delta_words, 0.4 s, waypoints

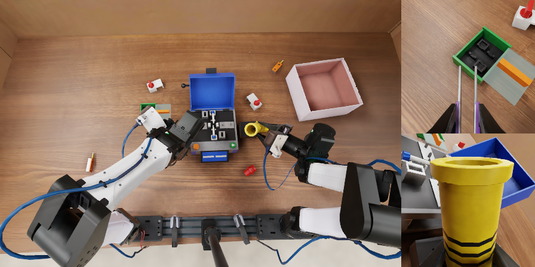R 192 693 242, -78 24 58, 36 -59 72, 34. L -144 690 238, -47 70 53, 72 -4 69, 19. Camera 787, 0 95 31, 100 0 0

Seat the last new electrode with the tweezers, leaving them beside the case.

R right 0 tipaway 0 close 12 L left 92 down 61 near 14 tipaway 6 ccw 19 tipleft 13 close 1
